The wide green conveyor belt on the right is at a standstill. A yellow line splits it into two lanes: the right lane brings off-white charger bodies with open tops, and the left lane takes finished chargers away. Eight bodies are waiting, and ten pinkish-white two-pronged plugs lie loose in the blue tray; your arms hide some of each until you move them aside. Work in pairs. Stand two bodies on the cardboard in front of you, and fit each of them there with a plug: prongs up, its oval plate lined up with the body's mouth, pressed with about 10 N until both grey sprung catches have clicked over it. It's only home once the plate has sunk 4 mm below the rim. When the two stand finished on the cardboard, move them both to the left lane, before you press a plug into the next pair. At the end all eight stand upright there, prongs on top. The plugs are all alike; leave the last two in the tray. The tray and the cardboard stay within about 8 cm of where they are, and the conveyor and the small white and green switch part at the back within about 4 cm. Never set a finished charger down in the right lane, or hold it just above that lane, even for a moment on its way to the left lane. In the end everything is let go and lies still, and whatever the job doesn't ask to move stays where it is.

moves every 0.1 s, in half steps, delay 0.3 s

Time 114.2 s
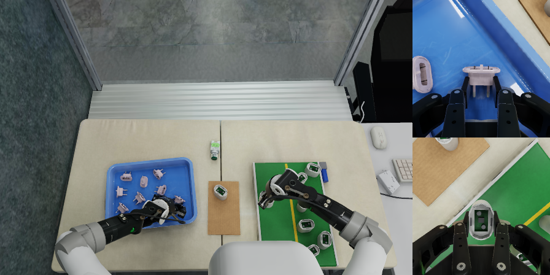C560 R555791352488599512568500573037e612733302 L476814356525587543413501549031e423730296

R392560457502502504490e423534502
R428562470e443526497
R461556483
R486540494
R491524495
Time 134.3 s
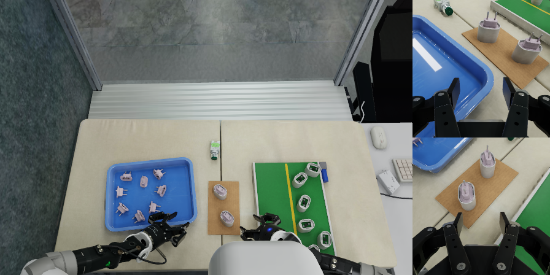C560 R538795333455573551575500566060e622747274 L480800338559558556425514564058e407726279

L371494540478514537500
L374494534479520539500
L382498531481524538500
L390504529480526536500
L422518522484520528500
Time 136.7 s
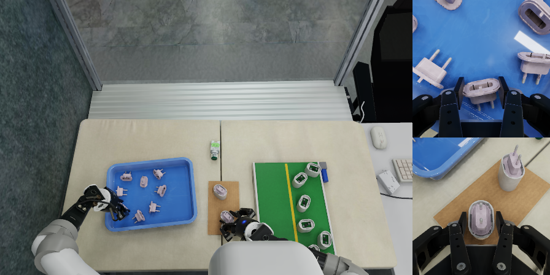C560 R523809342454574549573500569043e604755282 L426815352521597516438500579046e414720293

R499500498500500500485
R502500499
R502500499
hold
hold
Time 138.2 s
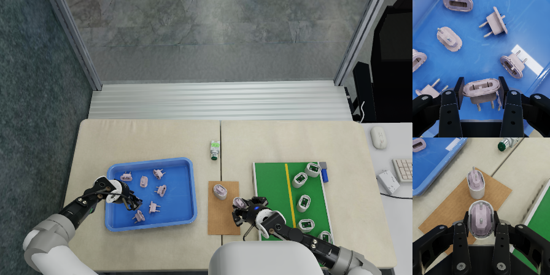C560 R534796350460575553581501559037e610751284 L439803357523595520429503570046e412713294

R604492585502532499490 L629530509502492504490
R597500582502530499490 L591546500
R591506578502528499490 L555554498498498501490
R559524554503520501490 L519542498
R531538532501510502490 L509528496
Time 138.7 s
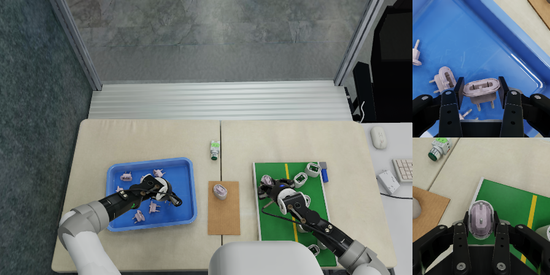C560 R563796373479575563595500531037e614747287 L474807361517596520423500564046e428720306

R509536509 L499514498500500500514
R502520504 L501508497500500500514
R497508504500500500514 L499504498500500500512
R498504501500500500514
R498500501502500499511
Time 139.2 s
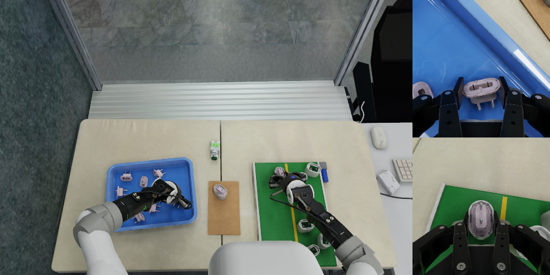C560 R575803383487575565598500519037e611747289 L479814360517597520422500563051e434725307

hold
hold
hold
hold
hold
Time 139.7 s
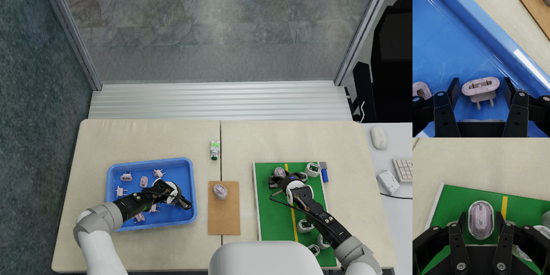C560 R575803383487574566598500519049e611747289 L479814360517597520422500563058e434725307

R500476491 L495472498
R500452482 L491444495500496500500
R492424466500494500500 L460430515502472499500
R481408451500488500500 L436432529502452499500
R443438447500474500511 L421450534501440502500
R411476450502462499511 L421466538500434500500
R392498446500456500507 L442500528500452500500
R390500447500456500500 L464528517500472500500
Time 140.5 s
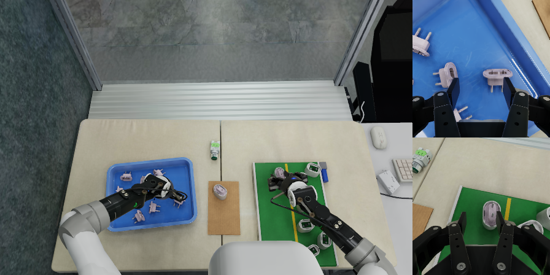C560 R569788375482575564596501526051e618744287 L470802362511597523409500542058e427720305

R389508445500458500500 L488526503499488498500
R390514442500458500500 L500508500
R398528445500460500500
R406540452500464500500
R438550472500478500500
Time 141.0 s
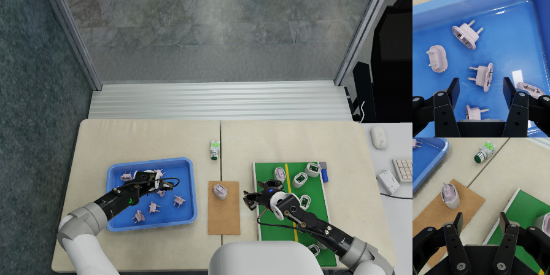C560 R542788360460574553580500560060e615745288 L459803368504597526401500514058e426721304

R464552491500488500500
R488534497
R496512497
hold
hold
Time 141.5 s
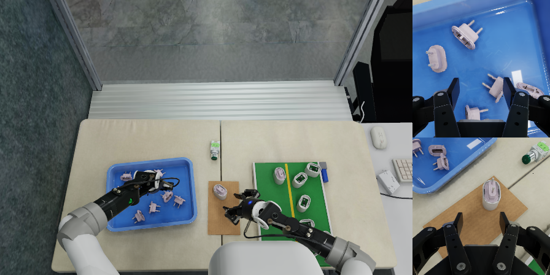C560 R526798352449574543565500576060e607748291 L459803368504597526401500513058e426721304

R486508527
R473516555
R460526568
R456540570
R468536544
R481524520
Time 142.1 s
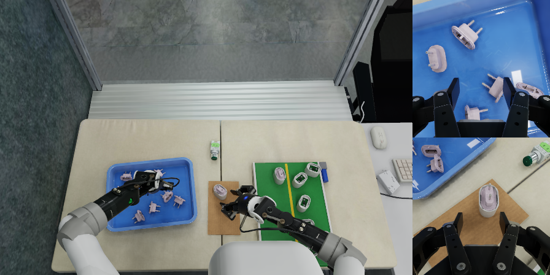C560 R522802359449575543564500577060e601749294 L459803368504597526401501513058e426721304

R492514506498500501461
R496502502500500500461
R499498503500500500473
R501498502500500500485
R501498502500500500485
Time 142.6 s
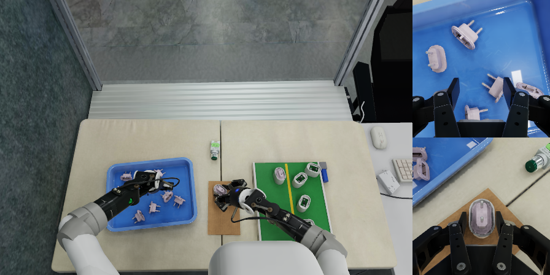C560 R517809367449575543564500577048e590748299 L459803368504597526401501513058e426721304

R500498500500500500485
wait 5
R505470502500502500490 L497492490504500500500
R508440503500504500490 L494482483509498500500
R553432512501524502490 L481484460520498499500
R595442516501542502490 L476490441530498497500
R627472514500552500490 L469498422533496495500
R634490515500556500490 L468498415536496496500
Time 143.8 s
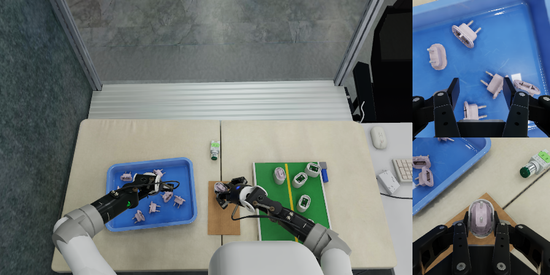C560 R519801367451575545568500574037e594747298 L460800365504595531401500513058e422721301

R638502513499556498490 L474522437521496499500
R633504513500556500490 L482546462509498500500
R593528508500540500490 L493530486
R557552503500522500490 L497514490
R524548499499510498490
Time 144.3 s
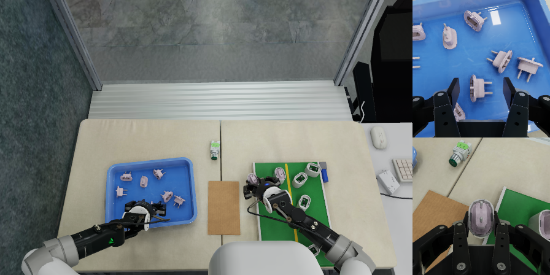C560 R551795372477574563594501534037e607748290 L454800351506583556401500511058e409723285

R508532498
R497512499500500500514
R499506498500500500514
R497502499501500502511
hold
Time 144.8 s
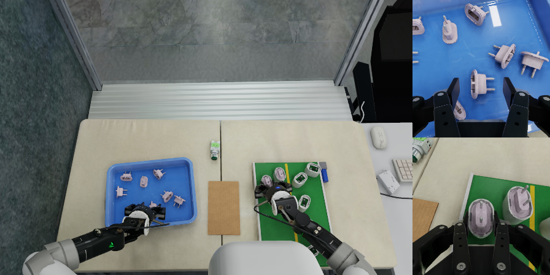C560 R562803374487574566598500519037e608751286 L454803350506582557401500511058e409725283

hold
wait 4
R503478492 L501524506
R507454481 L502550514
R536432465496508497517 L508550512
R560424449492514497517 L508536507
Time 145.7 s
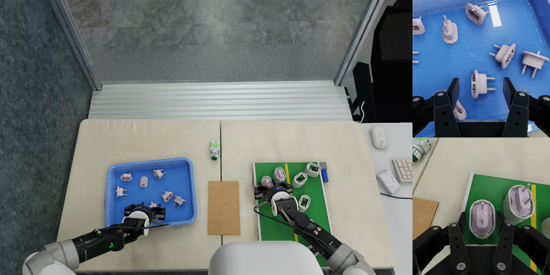C560 R562803373487574566598501519049e607751286 L454803350506582557401500511058e408725283

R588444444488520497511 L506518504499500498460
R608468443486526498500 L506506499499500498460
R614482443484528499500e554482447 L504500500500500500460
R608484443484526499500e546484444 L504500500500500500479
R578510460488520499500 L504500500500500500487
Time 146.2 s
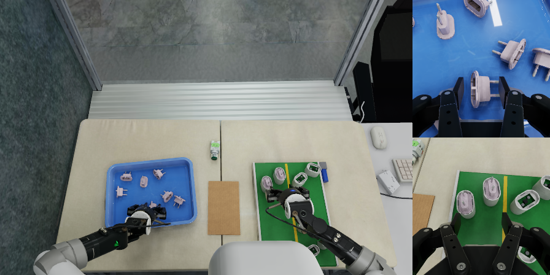C560 R572789363493578562599501510066e619746282 L454812353506582557401500511047e412730285

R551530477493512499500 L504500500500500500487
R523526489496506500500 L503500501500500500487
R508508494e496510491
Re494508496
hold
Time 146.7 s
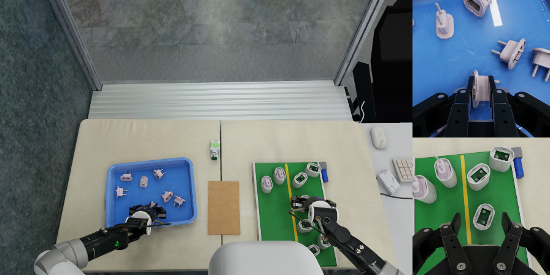C560 R594789353504584553600501491066e629743271 L454812353506582557401500510020e413730285

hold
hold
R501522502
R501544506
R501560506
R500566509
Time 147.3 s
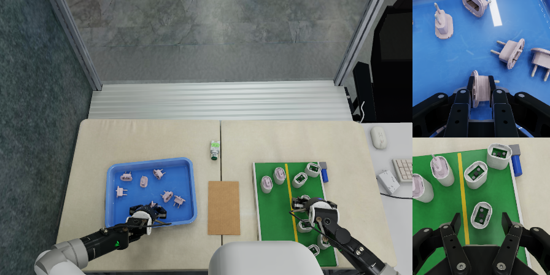C560 R595790352505585553599501490066e628744270 L454812353506582557401500511020e413730285

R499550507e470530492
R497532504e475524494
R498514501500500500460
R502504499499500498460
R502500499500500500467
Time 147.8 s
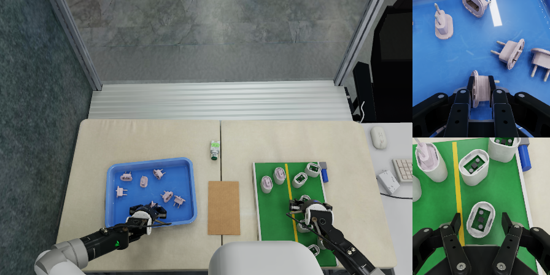C560 R595803355505585553600501490066e623749269 L454812353506582557401500511020e413730285

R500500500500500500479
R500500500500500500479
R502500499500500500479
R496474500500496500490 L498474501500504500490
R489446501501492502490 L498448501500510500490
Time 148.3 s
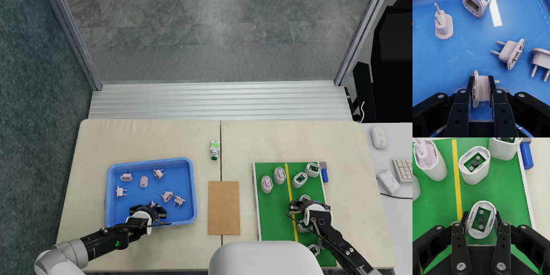C560 R595804355505585553600501490042e622750268 L454812353506582557401500511020e412729285

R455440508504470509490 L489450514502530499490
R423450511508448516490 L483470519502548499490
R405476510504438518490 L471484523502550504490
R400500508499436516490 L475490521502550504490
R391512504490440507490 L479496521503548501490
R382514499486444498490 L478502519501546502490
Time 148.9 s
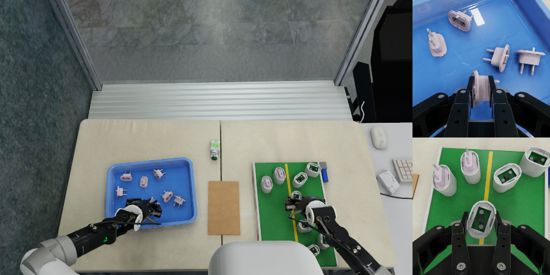C560 R582794355483584552598509519042e624747271 L454805354522582552407501537020e408722285

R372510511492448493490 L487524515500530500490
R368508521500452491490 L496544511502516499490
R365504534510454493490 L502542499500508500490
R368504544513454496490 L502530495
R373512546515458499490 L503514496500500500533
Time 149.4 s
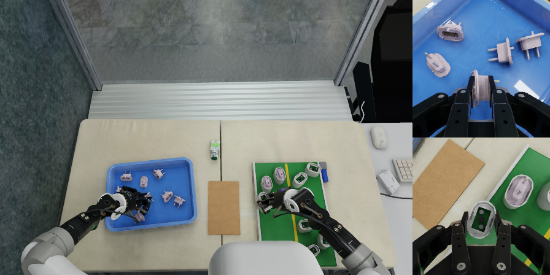C560 R556798354461587530578514560042e616747284 L449805359538582543425500567020e409719288

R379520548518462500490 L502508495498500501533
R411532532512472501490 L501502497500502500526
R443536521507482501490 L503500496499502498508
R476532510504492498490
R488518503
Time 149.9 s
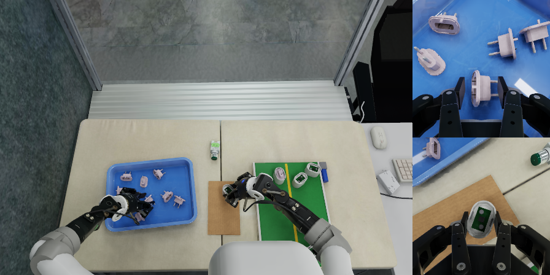C560 R523804365453585523547502588042e591745302 L449812359539582542427500569048e412723290

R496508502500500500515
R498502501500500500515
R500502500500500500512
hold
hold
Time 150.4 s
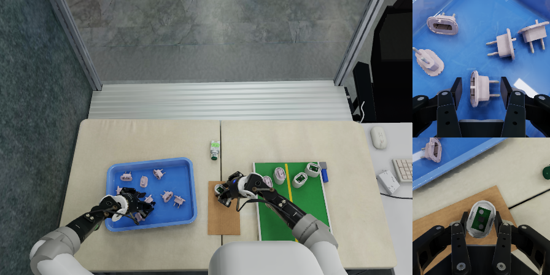C560 R518809367452585522543500590049e583744305 L450812359540582541428500569052e412723290

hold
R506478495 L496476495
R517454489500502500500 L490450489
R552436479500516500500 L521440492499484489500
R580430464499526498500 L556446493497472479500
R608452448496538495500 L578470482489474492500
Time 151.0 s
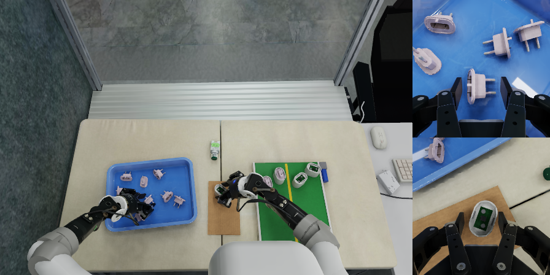C560 R518806366452585522542500591056e586744303 L450809357540582540428501570052e411722289

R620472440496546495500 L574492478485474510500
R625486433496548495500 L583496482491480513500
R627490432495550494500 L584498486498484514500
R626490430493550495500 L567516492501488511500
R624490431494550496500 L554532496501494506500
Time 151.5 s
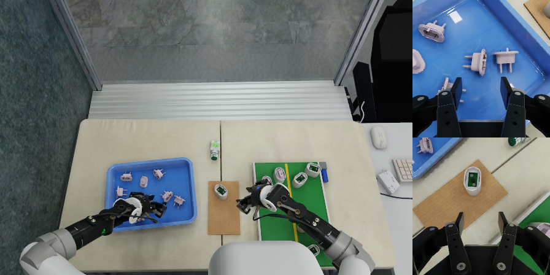C560 R541793355463587534568500574056e608747291 L463802353532585543414507550052e410720288

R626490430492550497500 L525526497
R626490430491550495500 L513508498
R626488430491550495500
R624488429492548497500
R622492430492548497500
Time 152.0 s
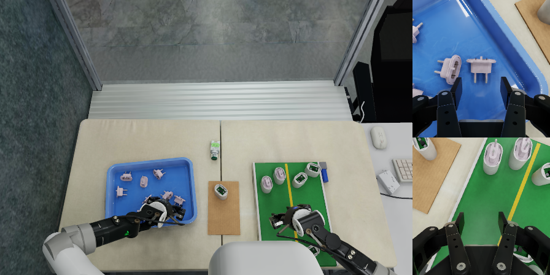C560 R572789339484589541593501535056e627744270 L475806352522587545410501543052e417725294

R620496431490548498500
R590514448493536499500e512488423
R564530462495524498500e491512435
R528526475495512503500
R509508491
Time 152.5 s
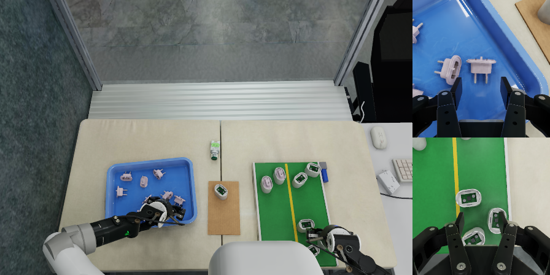C560 R600786324501592539600501496056e639734252 L475806352522587545410501543052e417726294

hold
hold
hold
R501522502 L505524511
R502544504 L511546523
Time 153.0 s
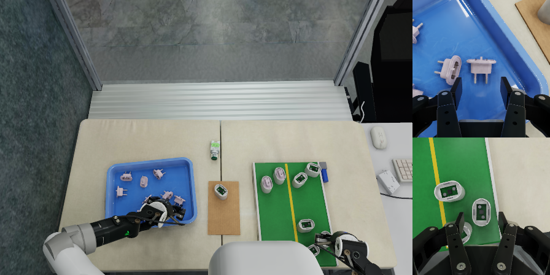C560 R608790319505593537599500486056e638736244 L475806352522587545410500543052e417726294

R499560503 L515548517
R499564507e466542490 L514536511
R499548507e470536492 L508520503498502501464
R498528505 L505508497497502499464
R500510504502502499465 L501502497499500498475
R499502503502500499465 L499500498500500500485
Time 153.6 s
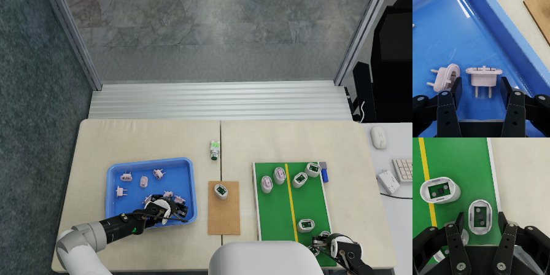C560 R609801320505593537599500486056e634741242 L476813357521586546409500542052e423730297

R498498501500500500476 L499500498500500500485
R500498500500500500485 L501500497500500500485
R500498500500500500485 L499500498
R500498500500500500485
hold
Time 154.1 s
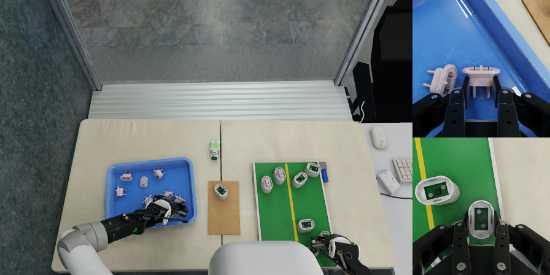C560 R609804321505593537599500485037e632744242 L477814357522587545410500543031e424730297

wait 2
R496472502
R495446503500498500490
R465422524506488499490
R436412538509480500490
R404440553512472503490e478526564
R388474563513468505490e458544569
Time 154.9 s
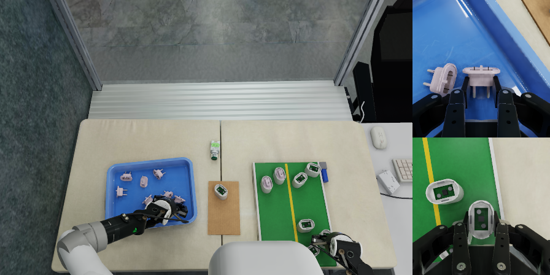C560 R608799321505593536599501486037e633742243 L477814357522587545410500543031e424730297

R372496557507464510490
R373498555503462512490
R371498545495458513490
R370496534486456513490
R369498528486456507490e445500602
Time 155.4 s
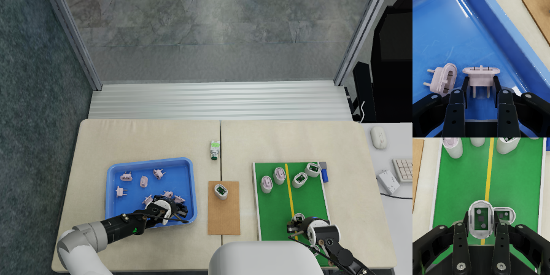C560 R584788332492590542599504511037e628748258 L477814357521587545410500543031e424730297

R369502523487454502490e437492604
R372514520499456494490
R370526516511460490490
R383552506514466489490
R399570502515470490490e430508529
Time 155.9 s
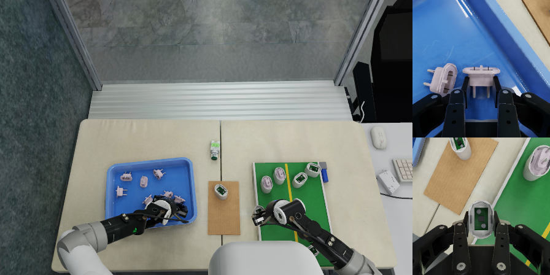C560 R548790339471593523585514550037e612751282 L477814357521587545410500543031e424730297

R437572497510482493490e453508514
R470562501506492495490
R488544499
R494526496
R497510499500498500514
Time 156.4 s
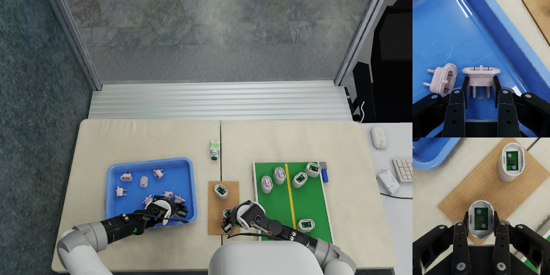C560 R525805341473593527572501570037e595753290 L477814357521587545410500543031e424730297

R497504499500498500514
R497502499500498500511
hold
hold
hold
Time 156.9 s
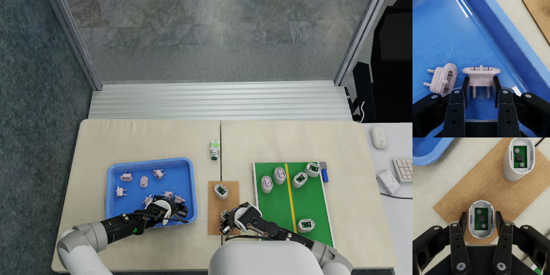C560 R524809341474593526571500570048e594754289 L477814357521587545410500543031e423730297

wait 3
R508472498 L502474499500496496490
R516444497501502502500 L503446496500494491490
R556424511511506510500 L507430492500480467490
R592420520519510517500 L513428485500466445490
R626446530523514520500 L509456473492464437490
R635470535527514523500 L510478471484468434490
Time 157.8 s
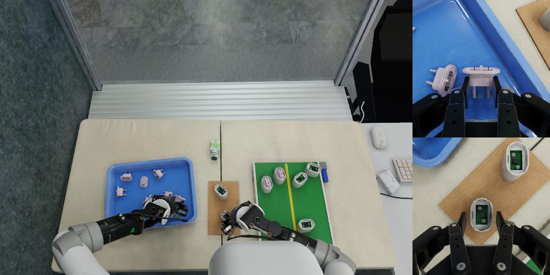C560 R526802340471592528571501571049e598753288 L478807356526585546408507539031e420729295

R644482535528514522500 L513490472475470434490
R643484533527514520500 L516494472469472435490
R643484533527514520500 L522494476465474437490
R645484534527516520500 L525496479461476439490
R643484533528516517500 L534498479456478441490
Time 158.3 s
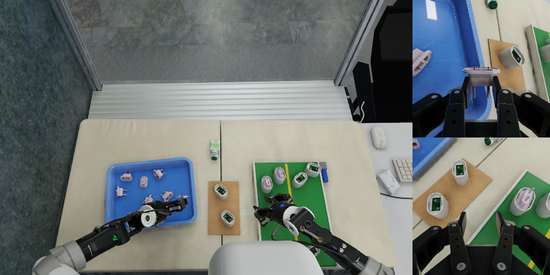C560 R555789350457574552577501563049e624746274 L484796351557566549422562507031e412732282

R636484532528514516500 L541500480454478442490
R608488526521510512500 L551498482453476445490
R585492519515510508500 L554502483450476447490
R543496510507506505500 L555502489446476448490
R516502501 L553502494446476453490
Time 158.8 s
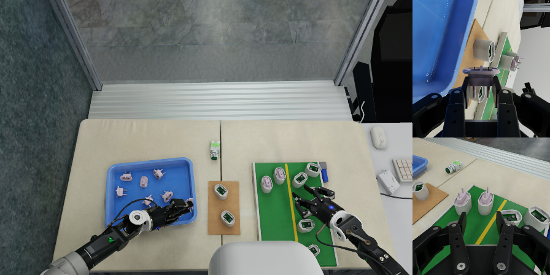C560 R588783359452548574584500554049e637736261 L492794345578546543469588464031e413739276

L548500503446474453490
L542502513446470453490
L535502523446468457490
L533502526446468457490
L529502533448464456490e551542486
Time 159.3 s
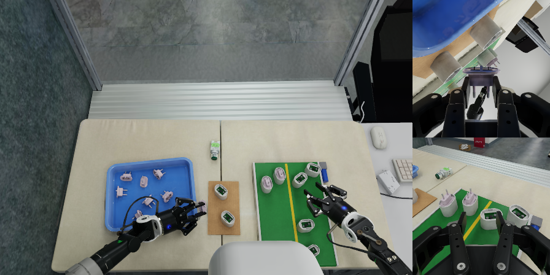C560 R596782361453542577586501551049e638735259 L504793344585531544514566426031e420747275

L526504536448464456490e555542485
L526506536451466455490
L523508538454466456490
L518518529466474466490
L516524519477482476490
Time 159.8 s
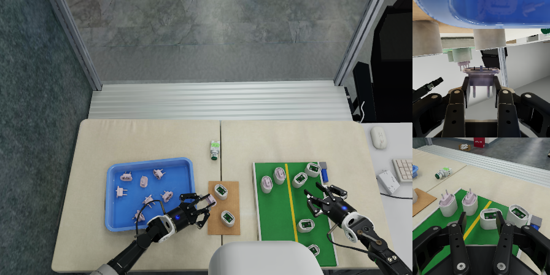C560 R596782361453542578586501551049e639735259 L511793354578522559559506419031e433757272

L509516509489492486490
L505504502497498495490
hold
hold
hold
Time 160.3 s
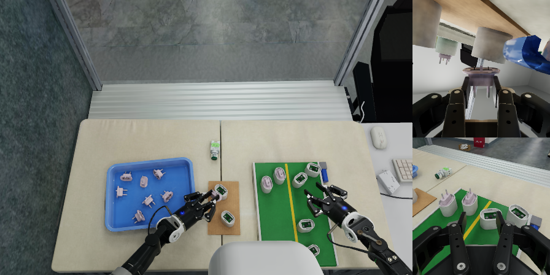C560 R596782361453542578586501551049e639735259 L514797359572519567569474432031e442762271

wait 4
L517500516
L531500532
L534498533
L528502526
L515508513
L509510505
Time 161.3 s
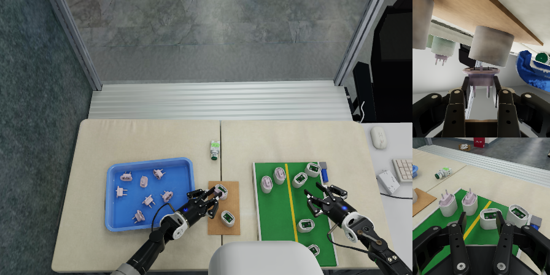C560 R596782361453542578586501551049e639735259 L517797363571519567570473433031e446762274

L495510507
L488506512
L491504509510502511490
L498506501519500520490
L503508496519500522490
